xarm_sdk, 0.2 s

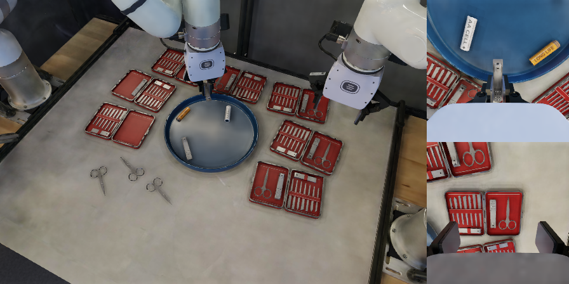R 177 -286 128, 1 0 -100, -9 -100 0, 89. L 182 53 62, 0 0 -100, -62 79 0, 13. Camera -358 -215 703, 50 23 -83, 40 -91 -1
right.set_servo_cartesian([177.1, -286.2, 127.7, -179.8, -0.4, -5.0])
right.set_gripper_position(850)
left.set_servo_cartesian([181.8, 52.6, 61.7, -179.9, 0.2, -142.0])
left.set_gripper_position(122)

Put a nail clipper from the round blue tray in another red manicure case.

right.set_servo_cartesian([177.0, -286.2, 127.7, -179.8, -0.3, -4.9])
right.set_gripper_position(849)
left.set_servo_cartesian([220.8, 97.6, 61.5, -179.9, 0.2, -155.5])
left.set_gripper_position(0)
